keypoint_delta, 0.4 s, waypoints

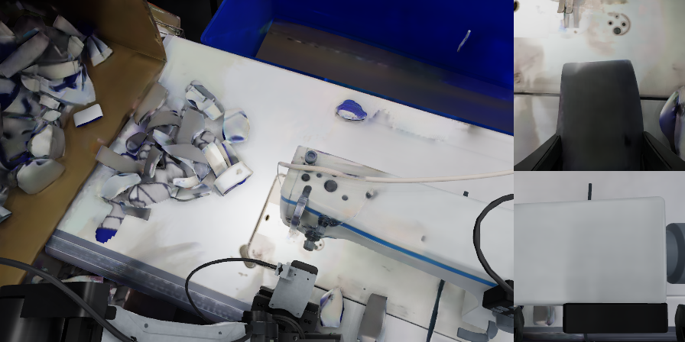R 362 503 104, 16 89 44, 94 0 -35, 98. L 58 763 124, 24 77 59, 94 -4 -33, 50. Camera 812, 0 90 43, 100 0 0

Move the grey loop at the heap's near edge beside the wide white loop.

R500500500496500501504500498 L502523503496486520503486513
